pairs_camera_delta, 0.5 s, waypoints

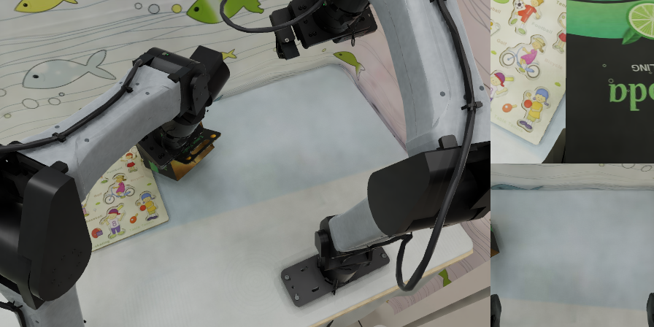R 100 -192 590, -18 11 98, 92 -34 21, 98. L -157 -24 689, -39 29 88, 62 -62 48, 2. Camera 709, 0 -53 -85

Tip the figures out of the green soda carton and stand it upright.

R: position x=+0 y=+0 z=+0 | L: position x=-6 y=-12 z=-15 rotation rx=+4.2 ry=-1.3 rz=+0.6 grip=-2
